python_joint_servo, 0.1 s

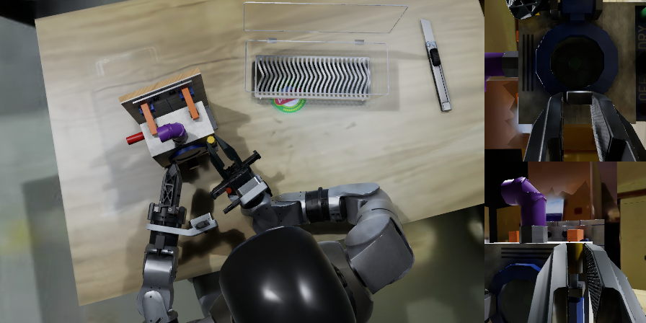R joints -26 -22 66 3 -6 -32 -70, 269 -13 150, 85 13 50, 16 -99 -1, 11. L joints 10 25 -5 -29 68 -22 -5, 264 65 104, 82 -57 0, 0 0 -100, 18. Camera 100 19 931, 15 -8 -99, -46 -89 0
right.servo_j([-0.445, -0.382, 1.157, 0.044, -0.099, -0.553, -1.227])
right.gripper.move(0.011)
left.servo_j([0.182, 0.430, -0.091, -0.499, 1.182, -0.376, -0.080])
left.gripper.move(0.018)

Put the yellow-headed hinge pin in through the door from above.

right.servo_j([-0.444, -0.371, 1.160, 0.085, -0.107, -0.583, -1.235])
right.gripper.move(0.000)
left.gripper.move(0.000)
